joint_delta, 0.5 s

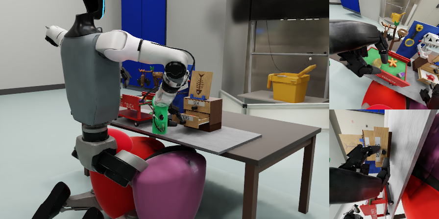R joints -59 -48 115 -7 -96 20 5, 302 -106 61, 88 -27 -39, -5 77 -64, 29, tips 4 67 133, 1 105 126, -42 41 60. L joints -53 103 -92 -34 -41 5 32, 240 173 173, 6 -52 -85, -98 14 -16, 20, tips 5 -72 129, 2 -100 124, -42 -40 59. Camera -521 -933 352, 66 72 -20, 74 -67 0

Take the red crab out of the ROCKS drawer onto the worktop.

R466498561441491540554507t500500500i500500500 L500500500500500500500506t500500500i500500500
